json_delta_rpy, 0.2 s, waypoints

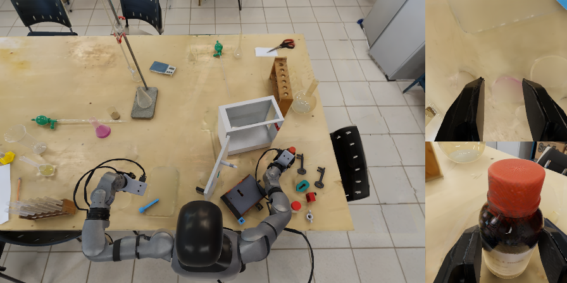R 404 -377 51, 72 -63 -27, -66 -75 1, 46. L 238 311 153, 28 -4 -96, -91 32 -27, 33. Camera -12 -25 1024, 44 1 -90, 0 -100 -1

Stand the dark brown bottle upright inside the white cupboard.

{"right": {"position": {"x": 1.0, "y": 19.9, "z": 25.3}, "rotation": {"roll": 0.2, "pitch": 0.0, "yaw": 3.7}, "grip": 0.45}, "left": {"position": {"x": 0.0, "y": -0.1, "z": 0.1}, "rotation": {"roll": -0.1, "pitch": 0.0, "yaw": 0.1}}}
